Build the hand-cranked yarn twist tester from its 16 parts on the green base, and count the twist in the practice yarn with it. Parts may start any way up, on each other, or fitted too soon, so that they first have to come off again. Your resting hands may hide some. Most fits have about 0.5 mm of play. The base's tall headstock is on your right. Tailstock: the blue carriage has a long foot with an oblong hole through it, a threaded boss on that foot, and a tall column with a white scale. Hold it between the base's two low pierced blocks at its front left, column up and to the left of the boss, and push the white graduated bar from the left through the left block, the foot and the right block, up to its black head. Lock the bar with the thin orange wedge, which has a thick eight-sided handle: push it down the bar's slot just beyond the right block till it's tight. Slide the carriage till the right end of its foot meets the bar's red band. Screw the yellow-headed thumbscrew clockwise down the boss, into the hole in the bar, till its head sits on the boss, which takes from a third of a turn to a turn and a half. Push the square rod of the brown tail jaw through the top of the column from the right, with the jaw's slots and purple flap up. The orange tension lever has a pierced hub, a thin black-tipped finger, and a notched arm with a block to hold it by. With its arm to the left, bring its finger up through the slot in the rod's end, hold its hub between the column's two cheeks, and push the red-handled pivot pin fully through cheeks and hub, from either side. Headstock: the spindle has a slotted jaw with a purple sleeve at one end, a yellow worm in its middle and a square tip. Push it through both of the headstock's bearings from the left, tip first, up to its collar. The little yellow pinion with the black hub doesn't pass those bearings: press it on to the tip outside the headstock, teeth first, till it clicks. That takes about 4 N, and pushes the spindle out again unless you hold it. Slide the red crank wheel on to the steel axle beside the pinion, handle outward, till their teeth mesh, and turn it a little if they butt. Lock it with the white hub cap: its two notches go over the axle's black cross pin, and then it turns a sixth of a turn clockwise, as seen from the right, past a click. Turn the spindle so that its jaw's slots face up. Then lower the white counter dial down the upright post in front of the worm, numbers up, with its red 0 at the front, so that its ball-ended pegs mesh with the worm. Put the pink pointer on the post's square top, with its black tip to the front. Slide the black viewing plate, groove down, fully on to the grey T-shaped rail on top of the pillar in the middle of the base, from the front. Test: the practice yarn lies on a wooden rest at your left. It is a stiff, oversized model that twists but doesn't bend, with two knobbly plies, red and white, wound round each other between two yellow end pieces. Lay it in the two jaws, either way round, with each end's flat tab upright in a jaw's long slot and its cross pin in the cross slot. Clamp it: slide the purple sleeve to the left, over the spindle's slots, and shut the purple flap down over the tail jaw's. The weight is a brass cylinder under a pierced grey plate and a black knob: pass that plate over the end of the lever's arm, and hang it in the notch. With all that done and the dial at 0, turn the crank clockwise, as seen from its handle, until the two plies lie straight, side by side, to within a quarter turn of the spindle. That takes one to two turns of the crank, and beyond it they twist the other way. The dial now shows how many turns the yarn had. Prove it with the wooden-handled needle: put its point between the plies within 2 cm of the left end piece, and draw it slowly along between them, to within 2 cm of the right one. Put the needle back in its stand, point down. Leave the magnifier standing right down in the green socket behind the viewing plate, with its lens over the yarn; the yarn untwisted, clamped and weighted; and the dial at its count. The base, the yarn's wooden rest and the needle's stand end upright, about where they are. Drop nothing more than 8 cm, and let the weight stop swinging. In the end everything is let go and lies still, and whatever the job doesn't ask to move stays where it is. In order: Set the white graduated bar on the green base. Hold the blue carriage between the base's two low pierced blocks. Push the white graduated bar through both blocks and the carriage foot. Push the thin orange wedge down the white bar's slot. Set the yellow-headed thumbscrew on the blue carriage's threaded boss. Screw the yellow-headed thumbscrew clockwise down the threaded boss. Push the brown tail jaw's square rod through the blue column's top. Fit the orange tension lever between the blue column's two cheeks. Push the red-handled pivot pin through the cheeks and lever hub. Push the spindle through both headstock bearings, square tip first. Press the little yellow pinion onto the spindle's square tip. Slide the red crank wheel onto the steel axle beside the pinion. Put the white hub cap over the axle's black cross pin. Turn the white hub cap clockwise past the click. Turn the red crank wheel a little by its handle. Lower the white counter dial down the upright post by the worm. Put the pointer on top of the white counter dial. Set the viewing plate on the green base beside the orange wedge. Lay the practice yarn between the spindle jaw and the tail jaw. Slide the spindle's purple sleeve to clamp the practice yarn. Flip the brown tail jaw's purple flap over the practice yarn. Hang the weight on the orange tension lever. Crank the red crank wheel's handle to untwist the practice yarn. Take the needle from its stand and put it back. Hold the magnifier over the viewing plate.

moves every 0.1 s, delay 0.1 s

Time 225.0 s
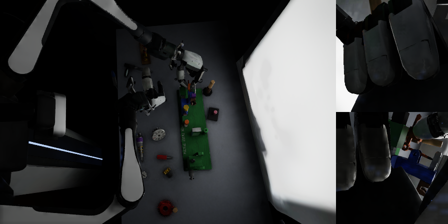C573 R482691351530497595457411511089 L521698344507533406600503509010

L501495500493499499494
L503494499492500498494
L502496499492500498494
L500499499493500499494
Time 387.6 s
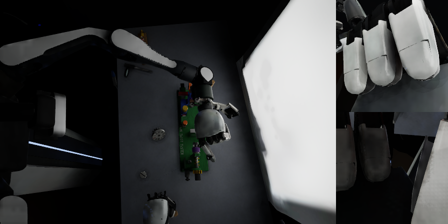C573 R495704218492600501506501400043 L540672275488587452493451413092

R513483505511520518490 L535518487515491484500
R513489504510520519490 L522512489509495490500
R512492505510520519490 L507504492503498497500
R511494506511520519490 L500499496
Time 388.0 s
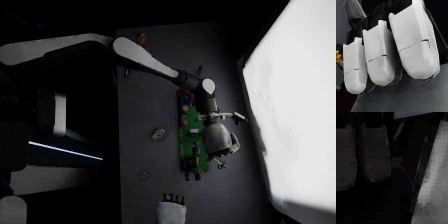C573 R500698220468593520474511404043 L550678270508594467494467406092

R510496506511519519490
R510497506510520520490 L501498501
R509498506510520520490 L501498500
R509498505510520520490
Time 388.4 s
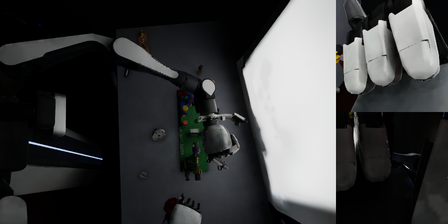C573 R504696222453576545442512419043 L550678270508594467495467406092

R509498505510520520490
R508499505509520520490
R508499505510520521490
R508499506510520521490
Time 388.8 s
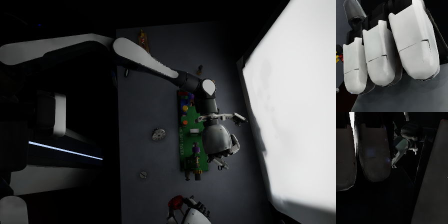C573 R508695224451552569418500442043 L550678270508594467495467406092

R509499505509521520490
R508499506509521521490
R507498507510520521490
R506499508510520521490
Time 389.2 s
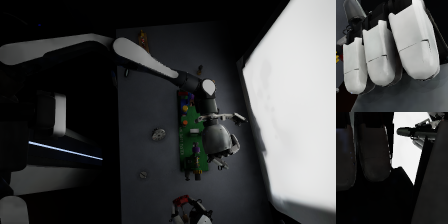C573 R512695225463528589407478469043 L550678270508594467495467406092

R507498510510521521490
R507498512510521521490
R507497513510520521490
R505496520508513514490
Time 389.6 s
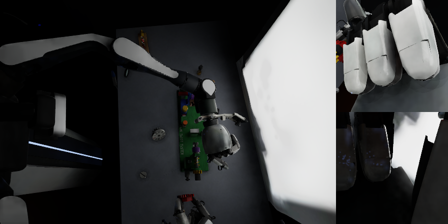C573 R515695228488508599412452493043 L550678270508594467495467406092

R505496527505507506490
R503494521504503502490
R500494512
R499496505
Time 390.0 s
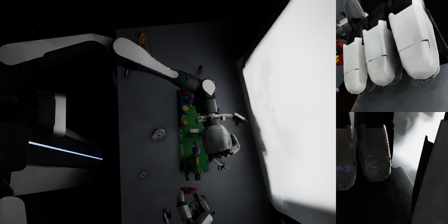C573 R517696234497503600417444499043 L550678270508594467495467406092

R500496503
R501496503
R501495503
R500496502
R500497501
